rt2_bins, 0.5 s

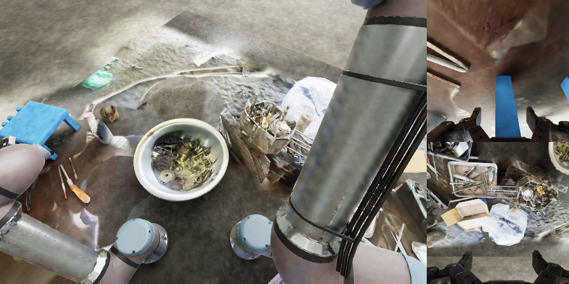R 262 -469 720, 40 -29 -87, 58 81 0, 88. L 420 751 69, 68 -19 -71, 28 96 1, 70. Camera -105 -47 974, 52 -3 -85, -3 -100 1

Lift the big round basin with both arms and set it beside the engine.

0 128 128 128 128 128 128 0 109 134 141 128 128 128 50
